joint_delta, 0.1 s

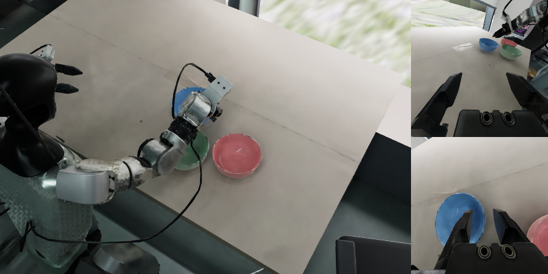R joints -68 -19 -13 38 46 67 -27, 449 -143 84, 65 10 -75, -16 -95 -26, 36. L joints -13 53 18 11 -36 24 -72, 297 219 118, 55 -79 -27, -77 -61 20, 82. Camera -242 -575 1022, 50 33 -80, 55 -83 0

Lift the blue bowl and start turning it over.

R509509535563466426557499
